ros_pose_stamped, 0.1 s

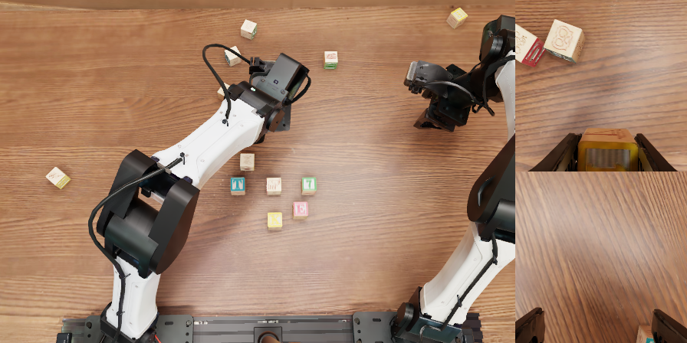R 420 -313 114, 15 32 -94, 93 -36 3, 65. L 431 9 91, 47 -2 -88, -4 -100 0, 30. Camera 16 33 895, 33 -1 -94, -1 -100 1
right_pose: {position: {x: 0.4195, y: -0.3126, z: 0.1143}, orientation: {x: -0.808, y: -0.561, z: -0.156, w: 0.088}}
right_gripper: {position: 0.0647}
left_pose: {position: {x: 0.4307, y: 0.0088, z: 0.0915}, orientation: {x: 0.970, y: -0.017, z: 0.242, w: 0.006}}
left_gripper: {position: 0.0296}

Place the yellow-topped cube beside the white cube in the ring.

right_pose: {position: {x: 0.4443, y: -0.3569, z: 0.1213}, orientation: {x: -0.831, y: -0.538, z: -0.134, w: 0.047}}
right_gripper: {position: 0.0660}
left_pose: {position: {x: 0.4070, y: -0.0036, z: 0.1178}, orientation: {x: 0.962, y: 0.003, z: 0.272, w: 0.015}}
left_gripper: {position: 0.0184}
